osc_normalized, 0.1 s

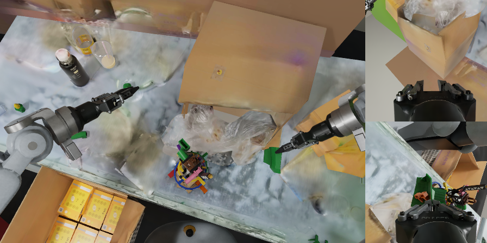R 353 -266 301, -19 64 -75, -18 72 67, 3. L 518 162 431, 59 -74 -32, 37 60 -71, 32. Camera 151 36 1158, 34 -1 -94, -4 -100 0

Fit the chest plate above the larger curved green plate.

[0.009, 0.024, 0.017, 0.021, 0.010, -0.023, 1.00, 0.000, 0.000, 0.000, 0.000, 0.000, 0.000, 0.39]
